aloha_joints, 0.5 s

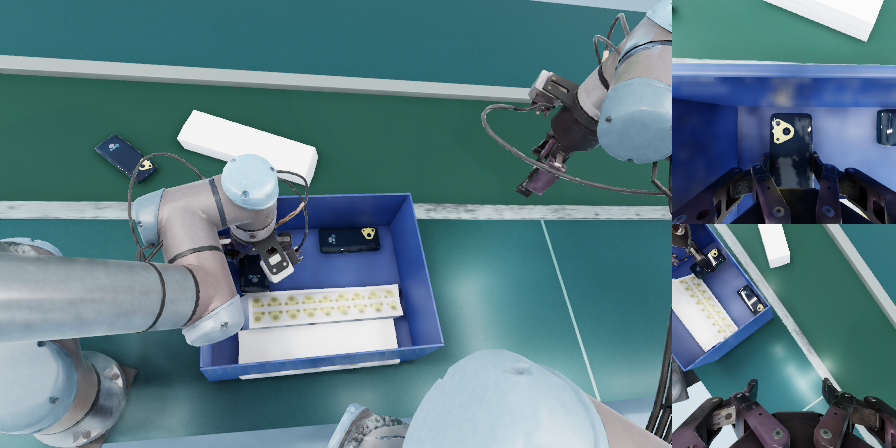R joints 75 -89 92 -93 -89 91, 519 -304 308, 1 0 -100, 97 -26 0, 87. L joints 38 -92 140 -138 -90 106, 322 112 37, 0 -1 -100, 39 -92 1, 59. Camera 22 -3 862, 47 -2 -88, 26 -95 16
[0.662, -1.607, 2.439, -2.417, -1.567, 1.852, 0.67, 1.309, -1.548, 1.603, -1.630, -1.560, 1.587, 1.00]

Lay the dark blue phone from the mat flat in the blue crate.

[0.682, -1.555, 2.463, -2.487, -1.563, 1.872, 0.82, 1.309, -1.548, 1.603, -1.630, -1.560, 1.587, 1.00]
